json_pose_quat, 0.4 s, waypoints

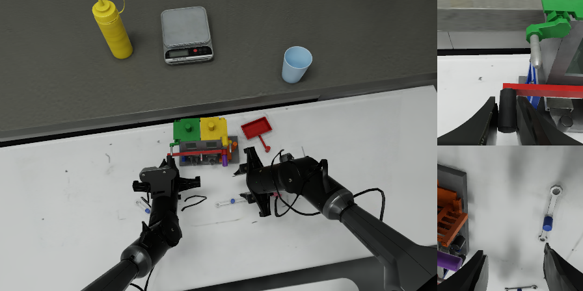R 336 -82 95, 21 40 -89, -96 -9 -26, 44. L 413 94 96, 87 -6 -49, -7 -100 0, 13. Camera 161 1 794, 38 -5 -92, -14 -99 0
{"right": {"position": [0.336, -0.082, 0.095], "rotation": [0.225, -0.736, 0.637, 0.053], "gripper": 0.044}, "left": {"position": [0.413, 0.094, 0.096], "rotation": [0.019, 0.861, -0.030, 0.507], "gripper": 0.013}}

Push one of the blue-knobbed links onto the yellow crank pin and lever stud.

{"right": {"position": [0.314, -0.078, 0.071], "rotation": [0.140, -0.712, 0.674, 0.139], "gripper": 0.045}, "left": {"position": [0.414, 0.094, 0.096], "rotation": [0.020, 0.861, -0.029, 0.507], "gripper": 0.000}}
